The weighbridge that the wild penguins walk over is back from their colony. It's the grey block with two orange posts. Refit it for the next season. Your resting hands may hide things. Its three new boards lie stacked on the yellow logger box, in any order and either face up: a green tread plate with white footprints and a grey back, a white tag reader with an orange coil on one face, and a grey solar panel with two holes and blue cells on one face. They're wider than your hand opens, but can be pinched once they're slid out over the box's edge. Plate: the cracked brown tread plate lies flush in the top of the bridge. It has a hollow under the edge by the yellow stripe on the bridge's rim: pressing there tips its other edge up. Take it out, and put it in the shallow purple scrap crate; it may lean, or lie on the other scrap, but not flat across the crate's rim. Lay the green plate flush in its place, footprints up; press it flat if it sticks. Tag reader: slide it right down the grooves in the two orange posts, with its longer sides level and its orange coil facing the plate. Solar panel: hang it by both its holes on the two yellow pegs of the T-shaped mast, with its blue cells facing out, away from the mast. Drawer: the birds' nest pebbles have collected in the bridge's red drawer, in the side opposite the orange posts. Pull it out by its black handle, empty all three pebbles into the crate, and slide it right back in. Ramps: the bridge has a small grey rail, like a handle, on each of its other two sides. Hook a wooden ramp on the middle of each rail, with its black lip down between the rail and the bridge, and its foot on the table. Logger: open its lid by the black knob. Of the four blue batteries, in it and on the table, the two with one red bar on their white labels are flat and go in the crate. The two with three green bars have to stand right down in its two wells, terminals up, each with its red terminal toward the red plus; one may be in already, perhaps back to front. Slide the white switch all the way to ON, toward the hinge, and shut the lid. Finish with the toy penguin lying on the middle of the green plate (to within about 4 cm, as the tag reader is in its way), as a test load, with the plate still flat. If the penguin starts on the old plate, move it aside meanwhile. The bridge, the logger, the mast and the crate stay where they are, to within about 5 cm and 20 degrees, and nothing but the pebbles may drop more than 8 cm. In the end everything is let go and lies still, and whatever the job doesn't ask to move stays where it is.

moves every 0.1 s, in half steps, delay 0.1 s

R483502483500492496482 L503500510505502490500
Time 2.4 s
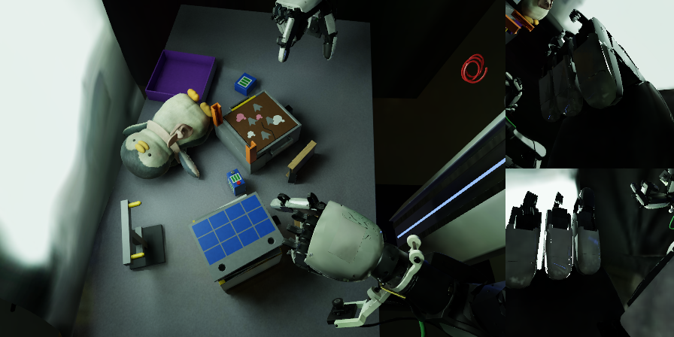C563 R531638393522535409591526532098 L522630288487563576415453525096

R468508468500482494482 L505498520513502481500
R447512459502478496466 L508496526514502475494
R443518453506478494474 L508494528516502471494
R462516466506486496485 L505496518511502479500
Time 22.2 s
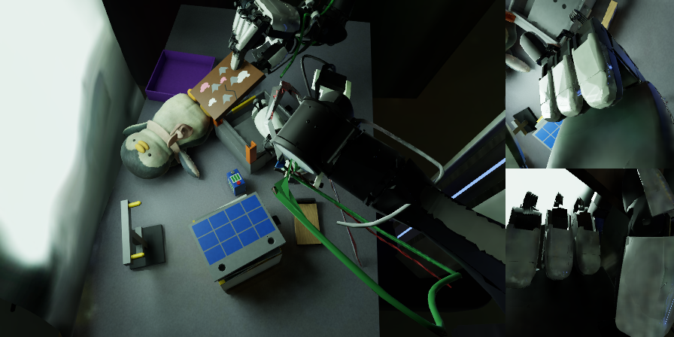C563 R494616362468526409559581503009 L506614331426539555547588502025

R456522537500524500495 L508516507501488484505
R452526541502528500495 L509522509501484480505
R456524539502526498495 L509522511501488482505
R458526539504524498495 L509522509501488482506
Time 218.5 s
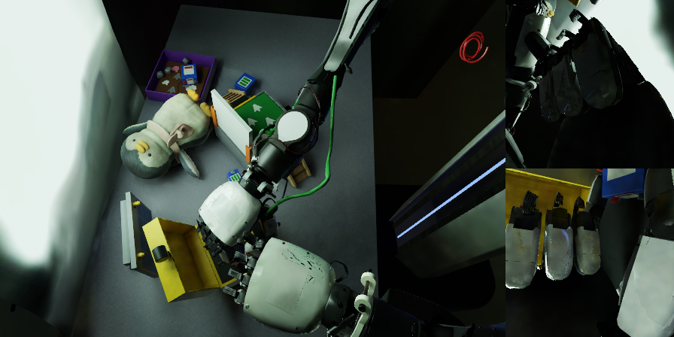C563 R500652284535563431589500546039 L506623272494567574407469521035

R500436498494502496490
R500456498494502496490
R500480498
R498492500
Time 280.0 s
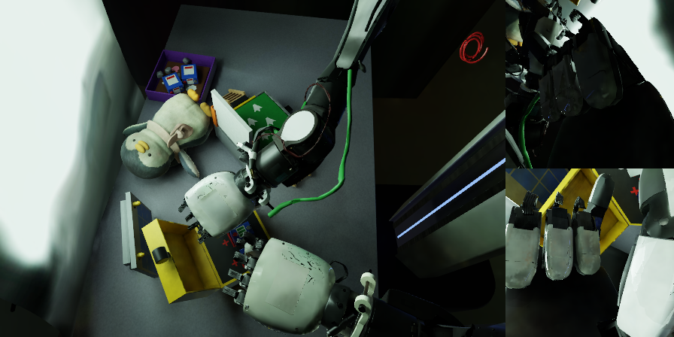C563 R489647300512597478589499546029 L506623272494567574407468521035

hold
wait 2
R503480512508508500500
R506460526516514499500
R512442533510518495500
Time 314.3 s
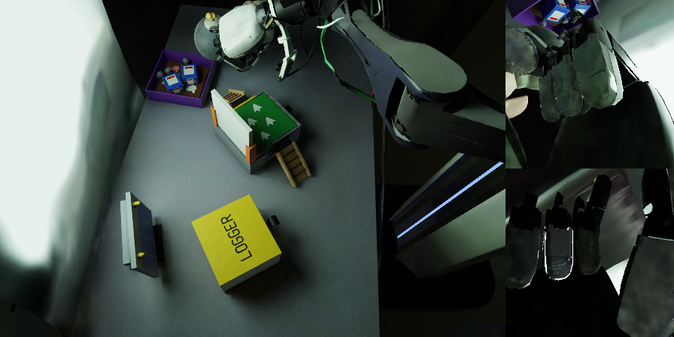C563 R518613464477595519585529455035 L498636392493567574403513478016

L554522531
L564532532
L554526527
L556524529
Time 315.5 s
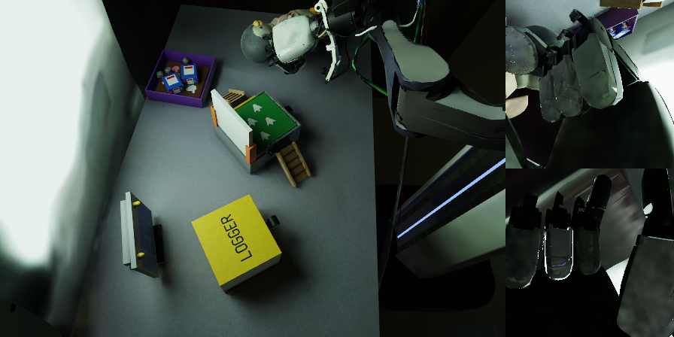C563 R518613464477595519585529455035 L524651405491566574403512478016

L506546500
L510546495
L510544493
L510542493
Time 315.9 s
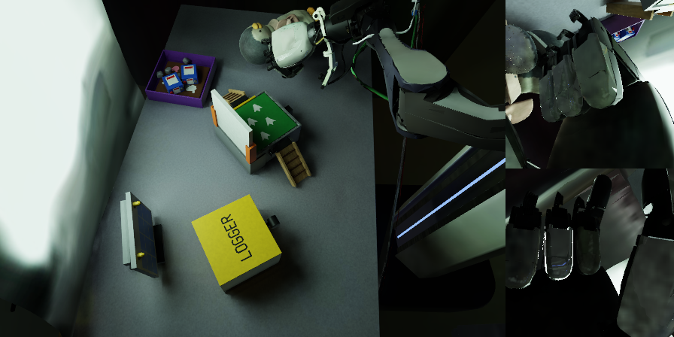C563 R518613464477595519585529455035 L523657407490565575403511478016

L510536495
L512532495
L512532495
L514536495
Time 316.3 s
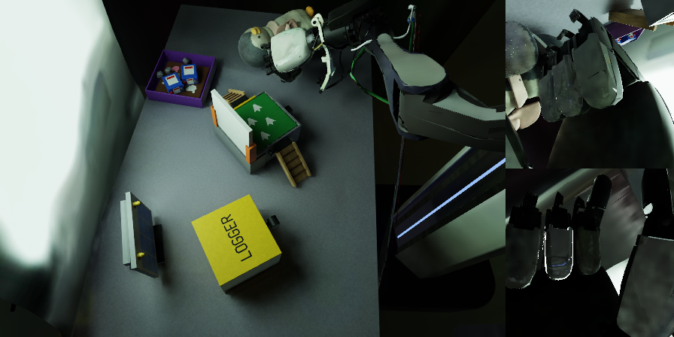C563 R518613464477595519585529455035 L522660407490565575403510478016

L514538493
L513536491
L513530491
L515526489496500494490
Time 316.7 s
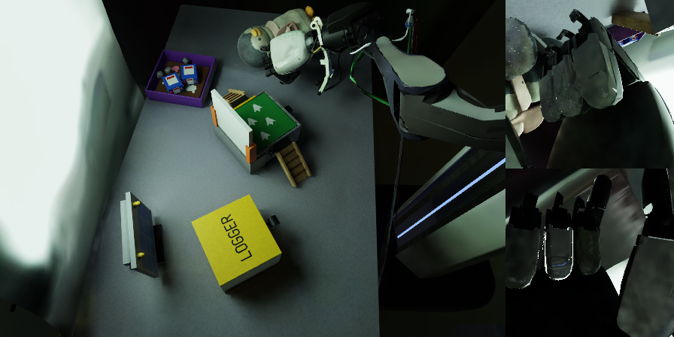C563 R518613464477595519585529455035 L522662407490565576403509479016

L515524489496500494490
L515524489496500496490
L515524491
L513522491496500494490
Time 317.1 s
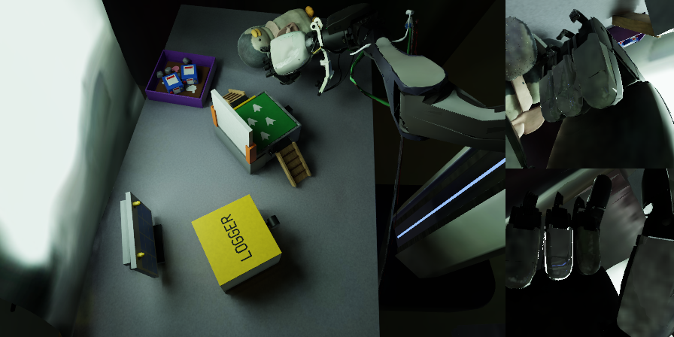C563 R518613464477595519585529455035 L522663407490565575403509479016

L512518493
L510514493
L508512494
L508510496
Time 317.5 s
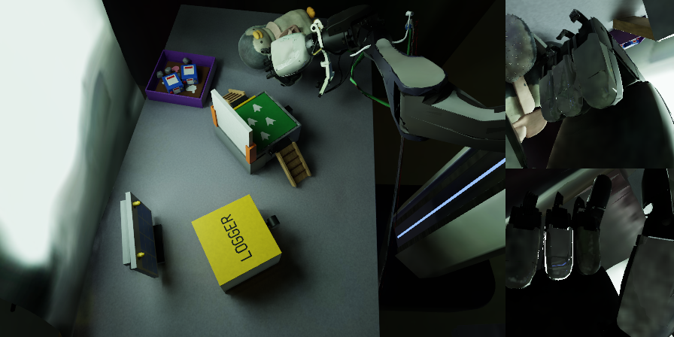C563 R518613464477595519585529455035 L523664407490565575403510479016

L506508496
L504506498
L504504498
L502504498
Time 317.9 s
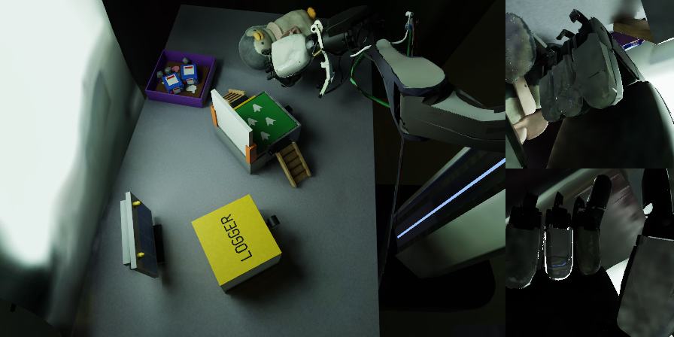C563 R518613464477595519585529455035 L523664407491566575403510479016

L502504498
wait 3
L500500500500500500528
L500500500500500500528
L500498500502500502521
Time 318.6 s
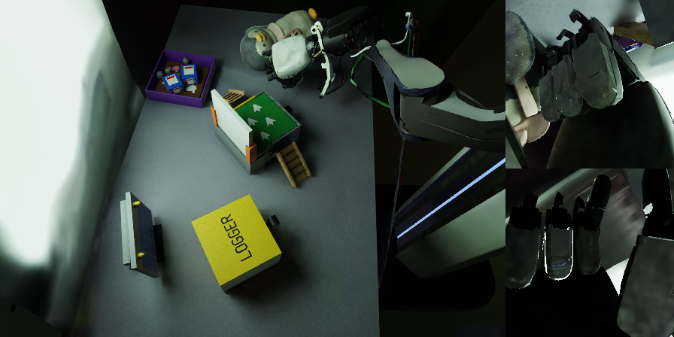C563 R518613464477595519585529455035 L525666406492567574403512478021

L491486509504502506513
L489486511504502506509
L487486509504502506507
L487488509504502504506
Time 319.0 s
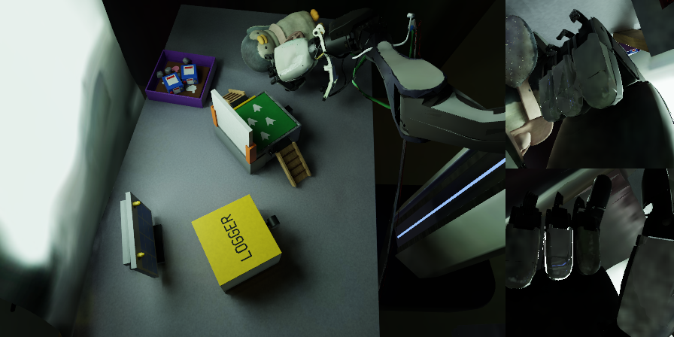C563 R518613464477595519585529455035 L526667405492567573403512478032

L489488509502502504506
L489468487504502506506
L492448466504500506506
L486430443505502512505
L472414438507502520505
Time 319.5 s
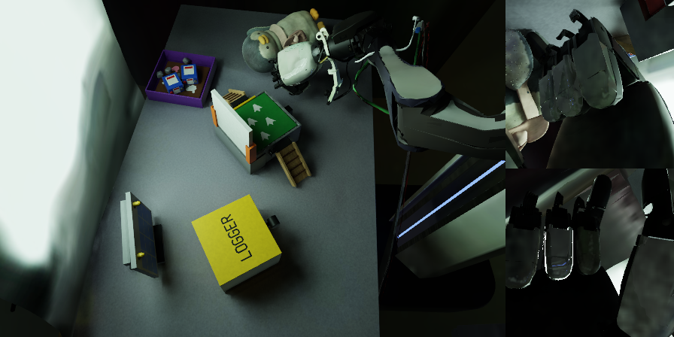C563 R518613464477595519585529455035 L529665400495568573403515479034

L462416436512504527505
L458420438516506531500
L460428436516506531500
L467444456512504525500
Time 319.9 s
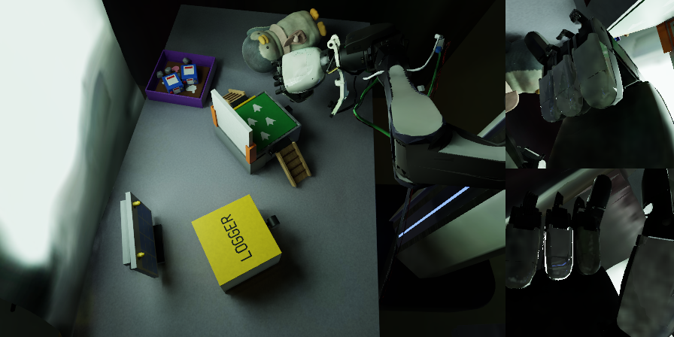C563 R518613464477595519585529455035 L528656387491563577401506484034

L465444458511504523500
L467438454516506525500
L468436442518506527500
L467446454513502523500
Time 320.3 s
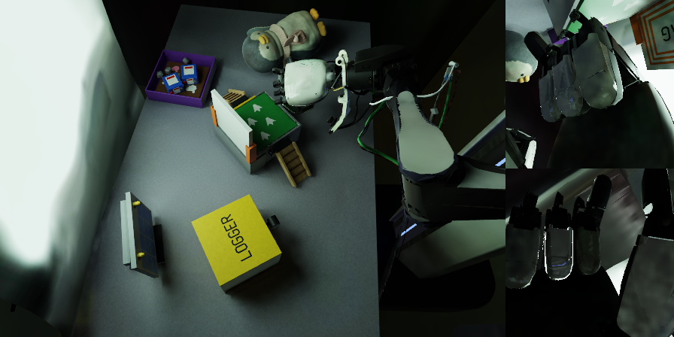C563 R518613464477595519585529455035 L526652376488558581401497487035

L467448454511504521500
L471442452513506523500
L470440438514506525500
L471450452509504521500
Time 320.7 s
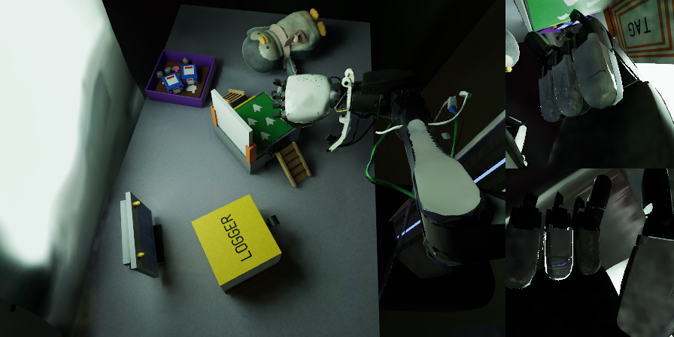C563 R518613464477595519585529455035 L524648365486552584401489490035

L471450454507504520500
L475446451511508519500
L474444437509508521500
L473452450505504520500
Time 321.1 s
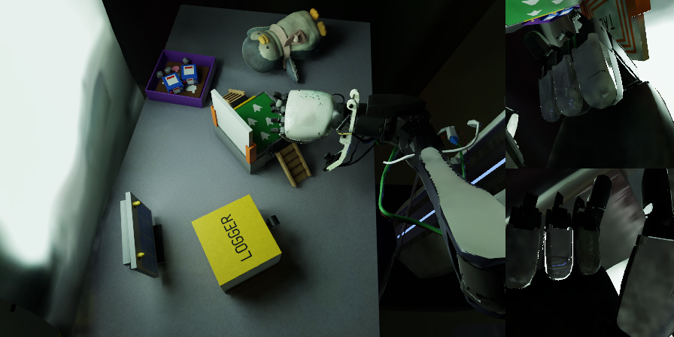C563 R518613464477595519585529455035 L522644353486548587402484493035

L473452454505504520500
L479450453507508520500
L478450437503508520500
L475454451501506518500
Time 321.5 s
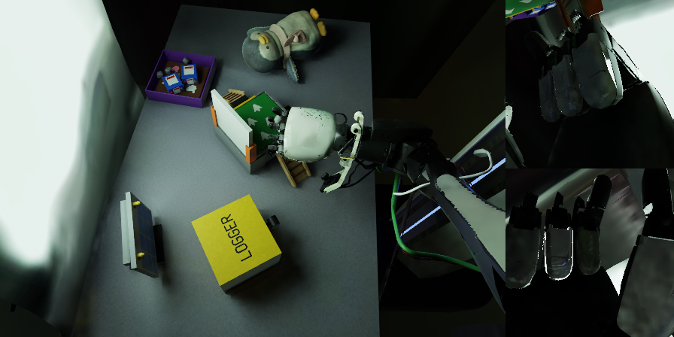C563 R518613464477595519585529455035 L520641342485546588403478495035

L475454453501506518500
L479454451503508518500
L478454439499508518500
L477458455499506516500
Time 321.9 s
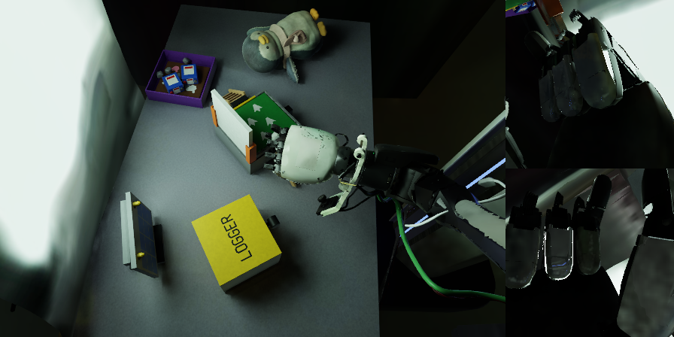C563 R518613464477595519585529455035 L518638330485546588404473498035

L479458457499506516500
L481458451499510514500
L478458437495508514500
L475460453495506516500
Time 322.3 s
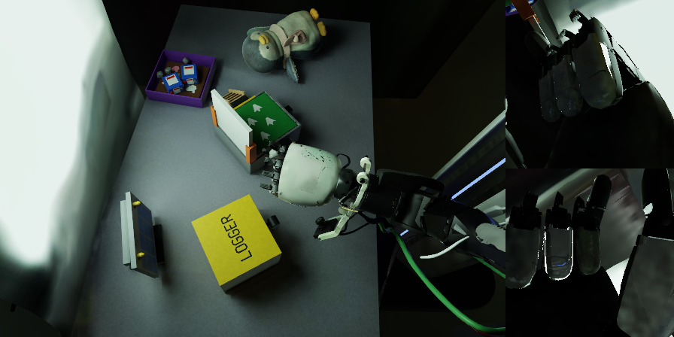C563 R518613464477595519585529455035 L516635318486547587405470501035

L477462455497506514500
L481462453497510510500
L478462437491510513500
L479466453493506512500
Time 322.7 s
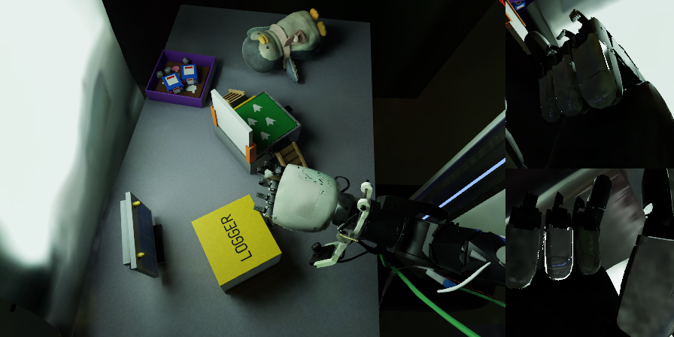C563 R518613464477595519585529455035 L513633307487550586405468504035

L483468457493508510500
L485466453493510508500
L482466439489510509500
L481468457493508508500
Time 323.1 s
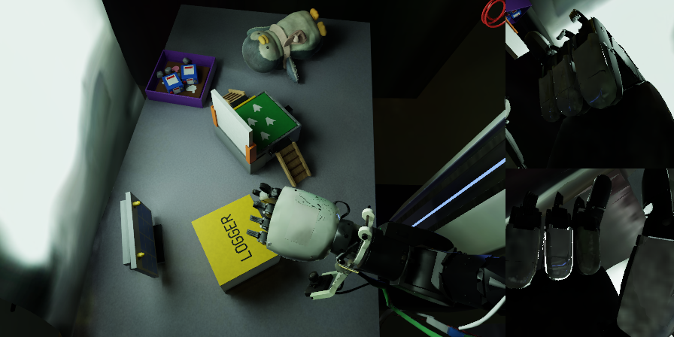C563 R518613464477595519585529455035 L511630295488555583406467508035

L483470459490510507500
L487472457490512505500
L487474453488510505500
L487474459490508505500
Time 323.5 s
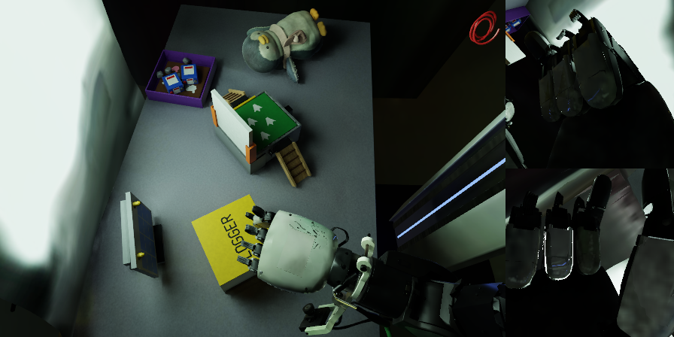C563 R518613464477595519585529455035 L508628283490560579406467513035

L493480484494508504500
L493482490496508504500
L496484492498510502500
L495484490496508502500
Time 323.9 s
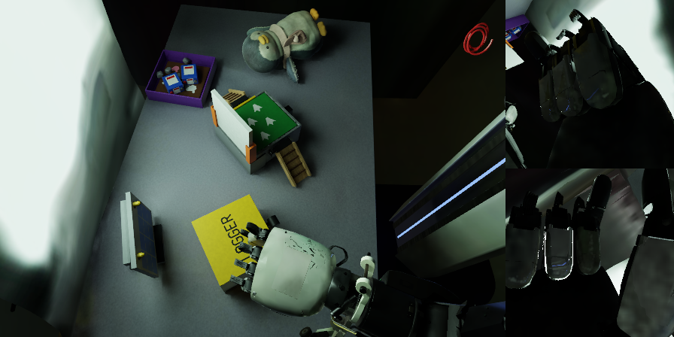C563 R518613464477595519585529455035 L507626277491564577406468515035

L496484494496508504500
L498486498498508504500
L498486498498508502500
L498484500498508502500
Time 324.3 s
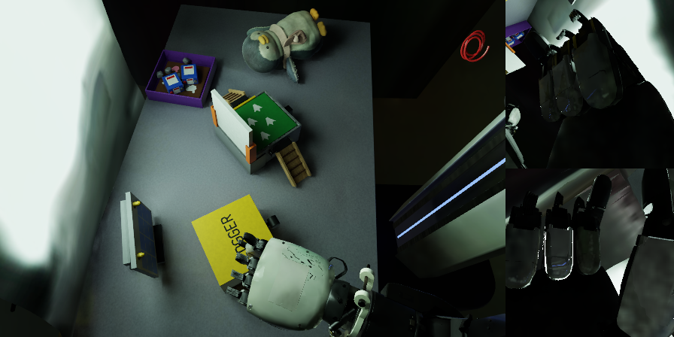C563 R518613464477595519585529455035 L506625273492566575406470517035

L498484498498508504500
L498488502500508504500
L499490510500506502500
L501490516502506502500
